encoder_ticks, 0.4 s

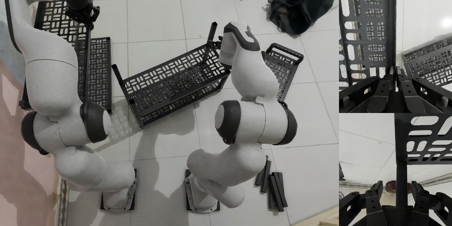R joints -45 12 39 -119 84 158 24, 689 -281 294, 74 37 -56, -46 89 -2, 50. L joints 3 5 3 -76 -1 81 -44, 561 279 531, -1 0 -100, 9 -100 0, 4. Camera -50 -39 1190, 35 0 -94, 1 -100 1
1536,2188,2488,690,3001,3841,2319,50,2085,2107,2083,1179,2042,2969,1549,4

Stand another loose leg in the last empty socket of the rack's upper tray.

1464,2030,2450,635,2913,3726,2474,50,2085,2107,2083,1179,2042,2969,1549,0
